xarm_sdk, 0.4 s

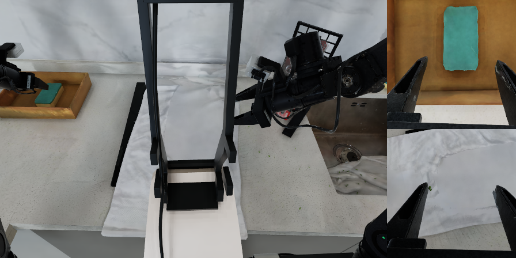R 278 -104 191, 26 78 -57, 95 -32 -1, 73. L 493 472 87, 61 -5 -79, -8 -100 1, 76. Camera -110 12 579, 65 -4 -76, -4 -100 2
right.set_servo_cartesian([278.4, -104.0, 191.4, -179.2, -55.5, 70.5])
right.set_gripper_position(616)
left.set_servo_cartesian([492.8, 471.7, 86.9, 179.6, -37.6, -4.4])
left.set_gripper_position(641)

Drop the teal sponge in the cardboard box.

right.set_servo_cartesian([278.5, -103.8, 191.5, -179.3, -55.5, 70.7])
right.set_gripper_position(623)
left.set_servo_cartesian([455.9, 474.7, 140.9, 179.8, -37.7, -4.7])
left.set_gripper_position(642)
